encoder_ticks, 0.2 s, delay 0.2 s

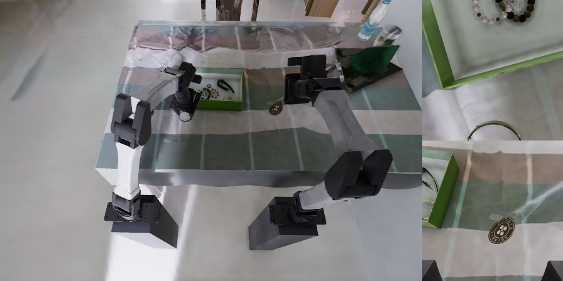R joints 4 85 79 -42 -1 -1, 375 -274 210, 67 7 -74, 10 -99 0, 30. L joints -22 125 104 -55 -1 -4, 408 136 61, 24 -9 -97, -32 -95 0, 57. Camera -181 8 886, 49 1 -87, 2 -100 0
2097,3012,2948,1569,2038,2036,30,1795,3469,3235,1426,2040,2006,57

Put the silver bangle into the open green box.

2097,3012,2948,1569,2038,2036,31,1781,3532,3510,1451,2005,1804,16
